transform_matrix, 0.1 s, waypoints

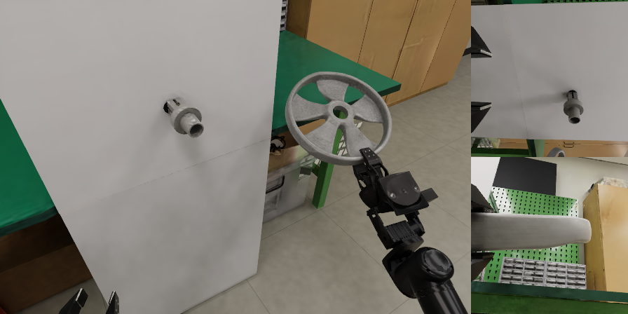R 496 -591 25, 86 -32 39, 36 -16 -92, 38. L 555 87 21, 73 -68 6, -68 -73 0, 50. Camera 189 81 559, 60 -49 -63, -63 -78 0
right matrix: -0.358 0.360 0.861 0.496 -0.933 -0.158 -0.322 -0.591 0.020 -0.920 0.393 0.025; gripper: 0.038
left matrix: -0.043 -0.683 0.729 0.555 0.037 -0.731 -0.682 0.087 0.998 -0.002 0.057 0.021; gripper: 0.050

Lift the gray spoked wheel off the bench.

right matrix: -0.359 0.329 0.873 0.482 -0.933 -0.144 -0.329 -0.575 0.018 -0.933 0.359 0.019; gripper: 0.000
left matrix: -0.043 -0.685 0.727 0.555 0.036 -0.729 -0.684 0.087 0.998 -0.003 0.056 0.021
